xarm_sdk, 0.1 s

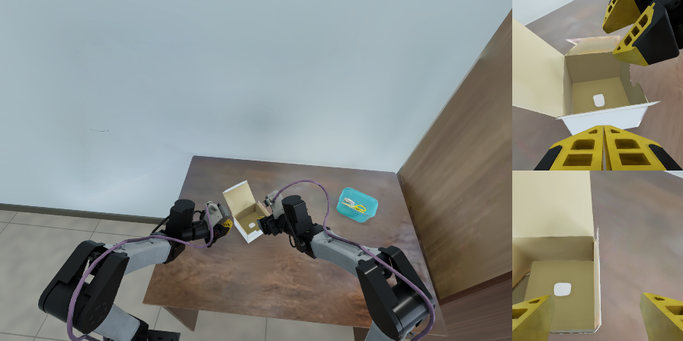R 402 -28 86, 60 52 -61, 65 -76 0, 64. L 346 105 95, 47 -77 -43, -85 -53 1, 0. Camera -46 0 864, 64 3 -77, 8 -100 3
right.set_servo_cartesian([402.4, -27.9, 86.1, -179.8, -52.7, 40.6])
right.set_gripper_position(575)
left.set_servo_cartesian([346.0, 104.6, 94.9, 178.9, -64.6, -57.2])
left.set_gripper_position(0)

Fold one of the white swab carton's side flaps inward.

right.set_servo_cartesian([402.2, -27.9, 86.1, -179.7, -52.6, 40.6])
right.set_gripper_position(567)
left.set_servo_cartesian([350.2, 93.5, 91.1, 178.9, -64.3, -56.9])
